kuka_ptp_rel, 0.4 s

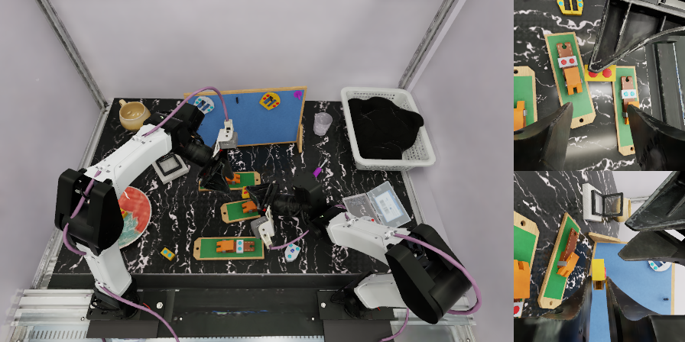R joints 35 79 30 26 -38 -89, 273 -20 153, 24 92 -30, 32 22 92, 12. L joints -23 107 90 -59 58 52, 290 38 182, -22 -83 -51, -95 5 31, 56. Camera -124 -21 889, 54 -2 -84, 0 -100 2

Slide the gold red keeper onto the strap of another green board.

R: PTP_REL {A1 -0.02, A2 0.08, A3 -0.06, A4 0.07, A5 -0.02, A6 0.03}
R: GRIP(0.4)
L: PTP_REL {A1 -0.66, A2 -0.19, A3 -1.75, A4 4.36, A5 1.01, A6 -1.79}
L: GRIP(56.4)
